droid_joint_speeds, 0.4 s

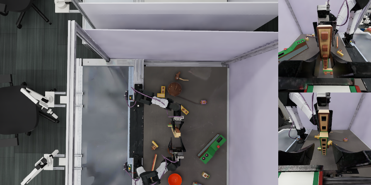R joints 21 101 44 86 -69 27, 296 -24 232, -2 98 17, 100 3 -1, 68. L joints -17 90 44 61 72 -15, 297 45 245, 0 -100 8, -100 0 2, 31. Camera 56 289 2009, -3 2 -100, 100 1 -3

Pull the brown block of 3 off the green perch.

[0.09, -0.01, 0.04, -0.15, 0.09, -0.11, 0.25, 0.00, 0.00, 0.00, 0.00, 0.00, 0.00, 1.00]
